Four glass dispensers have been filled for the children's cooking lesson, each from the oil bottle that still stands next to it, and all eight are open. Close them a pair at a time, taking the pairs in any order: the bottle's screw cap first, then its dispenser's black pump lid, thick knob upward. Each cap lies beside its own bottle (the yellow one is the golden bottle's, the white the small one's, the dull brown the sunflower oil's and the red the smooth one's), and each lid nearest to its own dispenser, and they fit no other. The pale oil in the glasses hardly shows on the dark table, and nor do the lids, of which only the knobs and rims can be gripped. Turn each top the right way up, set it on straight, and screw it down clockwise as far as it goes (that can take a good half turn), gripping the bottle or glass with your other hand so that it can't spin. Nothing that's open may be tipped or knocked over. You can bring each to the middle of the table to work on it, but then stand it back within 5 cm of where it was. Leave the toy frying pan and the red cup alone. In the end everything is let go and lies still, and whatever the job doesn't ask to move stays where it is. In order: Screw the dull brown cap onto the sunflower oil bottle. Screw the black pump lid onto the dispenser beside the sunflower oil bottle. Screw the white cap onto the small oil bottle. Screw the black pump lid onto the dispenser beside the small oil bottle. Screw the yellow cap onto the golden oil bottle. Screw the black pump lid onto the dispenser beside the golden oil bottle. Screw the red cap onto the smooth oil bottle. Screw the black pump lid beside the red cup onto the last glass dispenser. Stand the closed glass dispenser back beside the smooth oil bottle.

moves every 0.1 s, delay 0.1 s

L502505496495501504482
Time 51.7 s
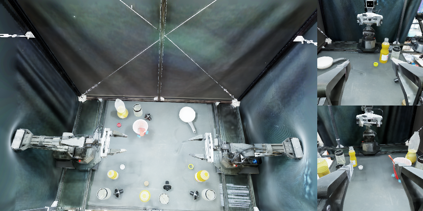C564 R545737303400500504504501600067 L465737309600500499499492400068

L504511492491503508482
L507514487486504511489
L510513484485504512500
L510514483485504514500
L510512484485503514500
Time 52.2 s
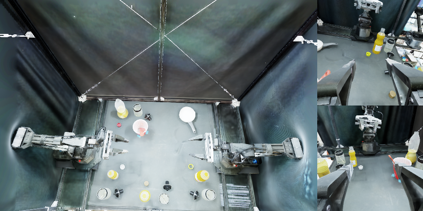C564 R545737303400500504504501600067 L467744306599515495499475403050

L510513484485502515500
L510512483485501514500
L510512483485501515500
L509513482486500515500
L509512483487499515500
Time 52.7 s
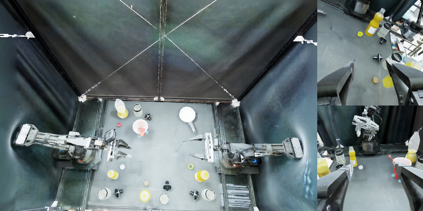C564 R545737303400500504504501600067 L470753300592536488508453412050

L510511483488499516500
L510512483490498516500
L510512484489497516500
L509512483491497516500
L509511484491495516500
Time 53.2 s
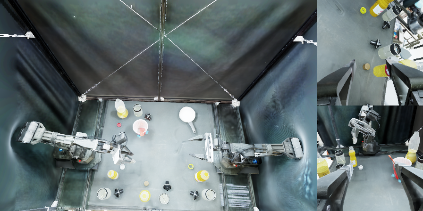C564 R545737303400500504504501600067 L473762293580558484528441424050

R494499496 L510511483491494516500
R489498492 L510511482492494516500
R482495485 L510511483493494516500
R478491481497499501500 L510511483493493516500
R473489478496499501500 L509508485495494513500
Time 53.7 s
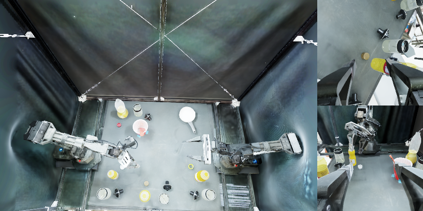C564 R541738300400501504504498600067 L476770287563576484554443438050

R469489477497499501500 L508506486496494511500
R466489474 L507504487496494510500
R476491482 L505499490498497505500
R477490479 L505499491498497505500
R474490476 L507501489498495507500
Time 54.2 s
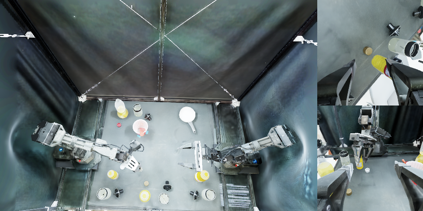C564 R528737291400503503503500600067 L478776282549586485570451448050

R470490469499498503500 L507503488497494508500
R479491478499498503500 L505499490498497505500
R480493478 L506499490499496505500
R478494474 L507501489499494507500
R474495466499498502500 L507503487498494508500
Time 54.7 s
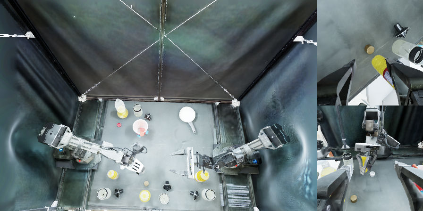C564 R517739281400503503503500600067 L480781279537592487582461458050

R482493475499498502500 L505499490499496505500
R485497475499498503500 L505499490499495505500
R485502472500499503500 L506501489499494506500
R483505465499498503500 L507503487500493508500
R489499473499498503500 L506499490500496504500
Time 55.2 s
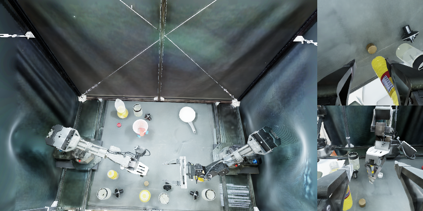C564 R510743271400504501501498600067 L481785276527596490590471467050

R495503475498498503500 L506499490500495504500
R498509474498498503500 L507500489500493505500
R500515468498498503500 L507503487501492507500
R501506476498498503500 L505498490500496504500
R505508480498498503500 L505498490501495504500
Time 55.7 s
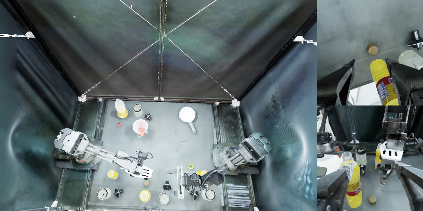C564 R507752260400504500499497600067 L483789272516598493596483477050

R509513481498499503500 L506500489501492505500
R513520477498498503500 L507503487502491507500
R512513483498498502500 L505499489501495504500
R514514487 L505499489501495503500
R516516490499499501500 L506500490501494503500
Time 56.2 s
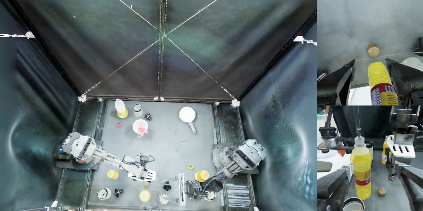C564 R511762253400503499498497600067 L485793269506600497599494489050

R517517488 L506501490502494504500
R516513489499498502500 L505499490502495503500
R511507492498498502500 L504496491501496501500
R510504494498498502500 L503497494
R509502496 L503499495
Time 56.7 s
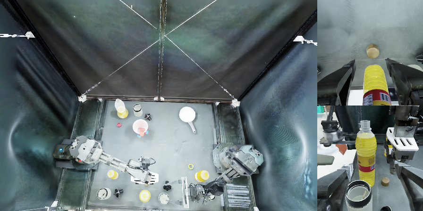C564 R516770249400503498498497600067 L486798266499600501600501498050

R509502495 L502500496
R509501495 L502500497
R508500495 L500500497
R508499496 L499501497500500499500
R507500496 L499500497
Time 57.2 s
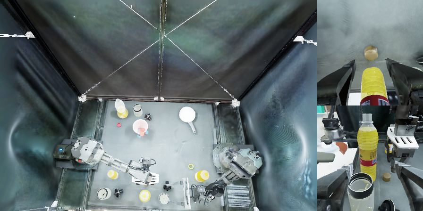C564 R519774248400503497497497600067 L487801266499600500600501499050

R507499496 L499499497
R505497496 L499496497
R504494497 L499494498
R503494498 L499492498
R503494498 L499492498
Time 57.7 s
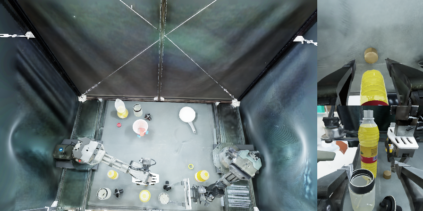C564 R520776248400503498497497600067 L487803266499600501600501499050

R503494498 L499492498
R503493498 L499492498
R502493498 L499492497
R501493498 L500492498
R500496499 L500494499
R500497500 L500496500
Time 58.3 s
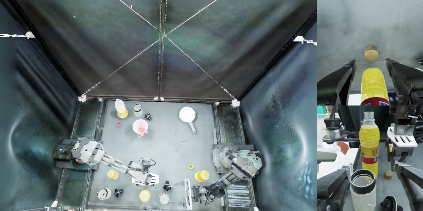C564 R520775247400502497497498600067 L487802265500600501600500498050

hold
hold
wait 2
L501509495
L502516491
L503521490
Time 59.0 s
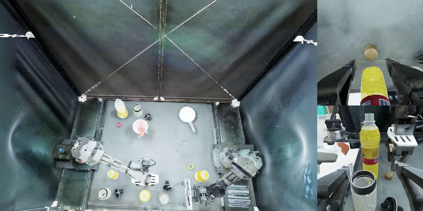C564 R520774247400502496496498600067 L487802264501600500600499499050

L502521493
L502519497
L502517500
L500516501
L499515501
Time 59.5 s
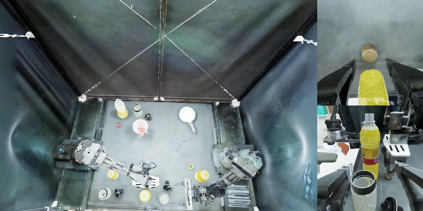C564 R520774247400502496496498600067 L488808262501600500600499498050

L500511501
L499512501
L499514501
L500513502
L499510501
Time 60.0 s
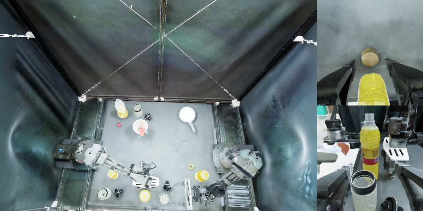C564 R520774247400502496496498600067 L488811262501600500600499498050

L499508501
L500507502
L499507502
L500506501
L499505501
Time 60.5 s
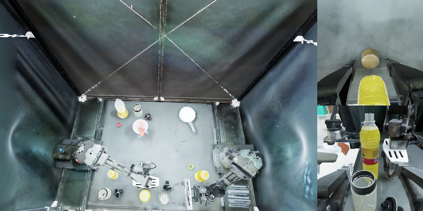C564 R520774247400502496496498600067 L488812262501600500600499498050

L500503501
hold
hold
hold
hold
L500500501500500501460
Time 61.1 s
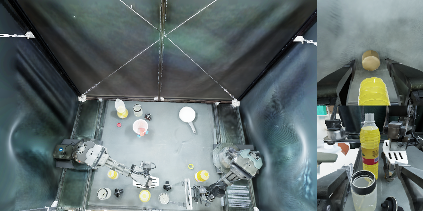C564 R520774247400502496496498600067 L488813262500600500600500498050

L500499500500500500460
L501499500500500500463
L501499500500500500471
L501499500500500500471
L501499500500500500471
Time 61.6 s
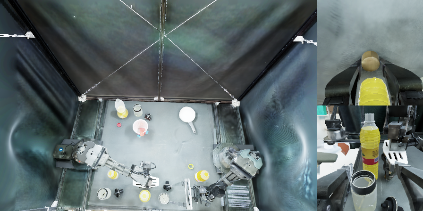C564 R520774247400502496496498600067 L487813262500600501600500498030

L499484501
L497469501
L497464501
L490463503
L482464506
L475464508
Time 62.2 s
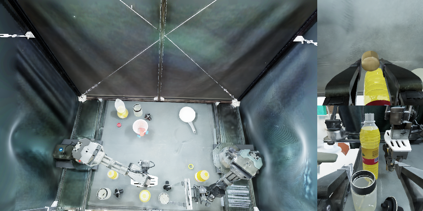C564 R520774247400502496496498600067 L485803263499600501600501498030

L480474507
L478476506500499500490
L475474506
L472469507
L478477504
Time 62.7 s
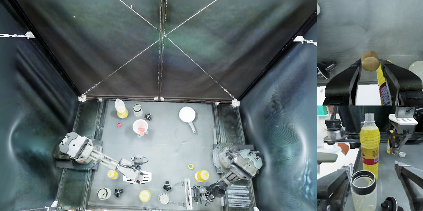C564 R520774247400502496496498600067 L476791267500600501600500500030

L478476503
L477472503500499500490
L473467504
L480477502
L484475499
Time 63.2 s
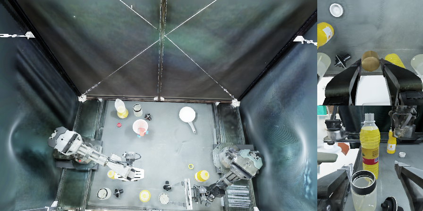C564 R520774247400502496496498600067 L467778269501600500600499501030

L485470497500499501490
L485461494
L491471494
L501473488
L509471482500499500490
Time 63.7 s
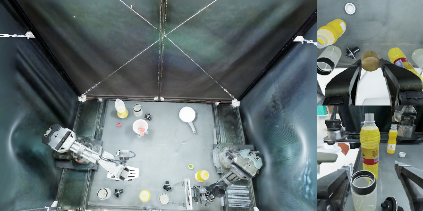C564 R520774247400502496496498600067 L462766269500600501600500502030

L514468478
L509479483
R491500499 L515485481
R481500499 L523488477500499500490
R473501499 L529487473
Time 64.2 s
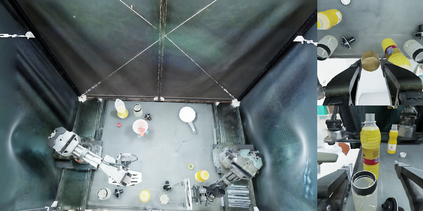C564 R519774246400502496496499600067 L468755262500600501600500503030

R479502500 L520491479
R477502499 L521494480
R475502498 L523494480
R473502498 L523496479500499501490
R476501500 L519496482
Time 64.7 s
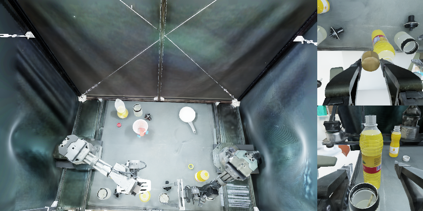C564 R509774246400502496496499600067 L479752253500600501600500504030

R480500499 L515497485
R484501498 L512500487
R486500499 L509502490
R488500499 L507502491
R489500500 L505503492
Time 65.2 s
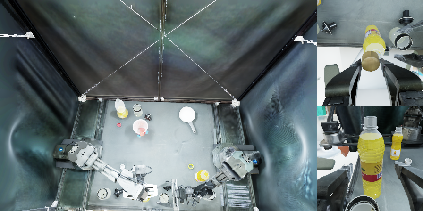C564 R502774246400502496496500600067 L485752249499600501600501505030

R489500500 L505503492
R489499499 L505502491
R490500499 L504503491
R492499500 L502501494
R495500500 L500499495
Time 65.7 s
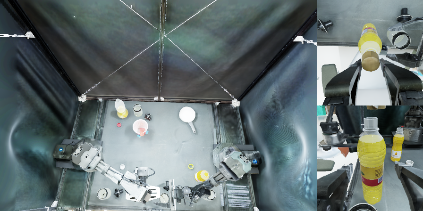C564 R499774246400502496496499600067 L488754247499600501600501505030

R496500501 L499498496
R497500500 L499498496
R497499500 L499498496
R497499500 L499498496
R498500501 L499499497
L499499498
hold
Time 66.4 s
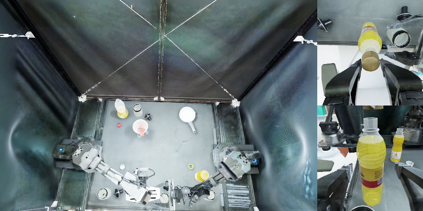C564 R498774246400502496496499600067 L488754246499600501600501505030

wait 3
R492499498 L500501500
R483499495 L501502499
R479498496 L501502499
R480499498
R483500499
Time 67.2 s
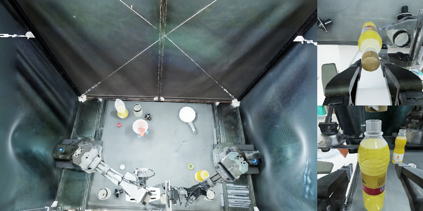C564 R493774245400502496496499600067 L488754246499600501600501505030

R489499499
R491499499
R492499498
R491499499
R491499500
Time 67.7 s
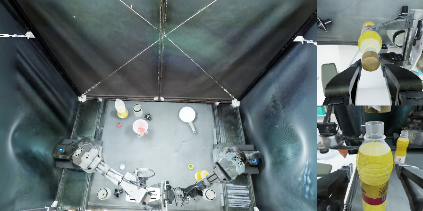C564 R487775244400502496496499600067 L488754246499600501600501505030

R492498500
R494498500
R497497499
R498497499
R500499500500500500476
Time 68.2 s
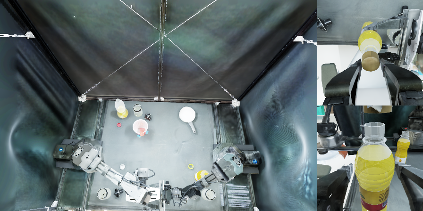C564 R485775244400502496496499600067 L488754246499600501600501505030

R500497499500500500476
R500498499500500500486
R500497500500500500487
R500499500500500500487
hold
R501501499
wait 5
L501503497
L501505495
L500509495
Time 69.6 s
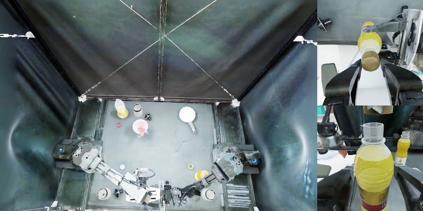C564 R485775244400502496496498600057 L488755245499600501600501505029

L499511496
L499512499
L498510501
L499508501
L499506501
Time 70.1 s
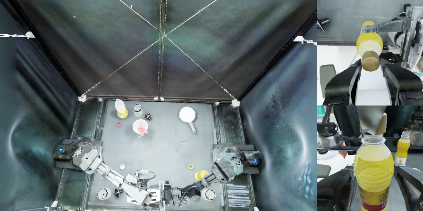C564 R485775244400502496496498600057 L488760244499600502600501505029

L499504501
L499507501
L499506501
L499505501
L499505500
